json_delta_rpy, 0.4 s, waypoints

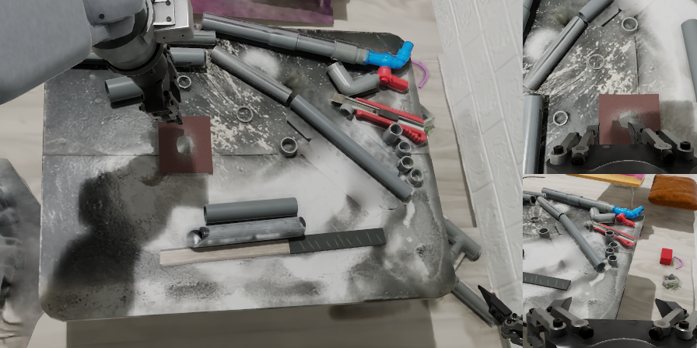R 295 -328 121, 78 22 -59, 27 -96 -1, 97. L 564 94 70, 4 -37 -93, -100 -2 -4, 32. Camera 156 193 863, 35 -24 -90, -10 -97 22

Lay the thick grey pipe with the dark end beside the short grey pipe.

{"left": {"position": {"x": 98.8, "y": 60.9, "z": 2.5}, "rotation": {"roll": -0.2, "pitch": -2.3, "yaw": -0.7}, "grip": 0.40}}
